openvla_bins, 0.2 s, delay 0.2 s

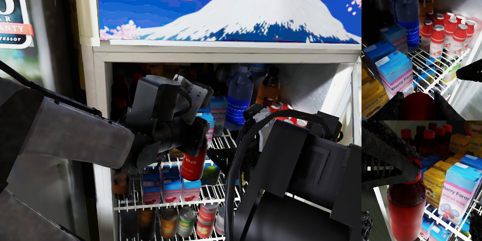R 90 50 658, -76 -22 61, 64 -38 66, 87. L 40 11 663, 53 -10 84, 80 38 -46, 29. Camera 529, 8 -83 -55

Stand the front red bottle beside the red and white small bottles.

128 128 128 128 128 128 234 128 128 128 128 128 129 61
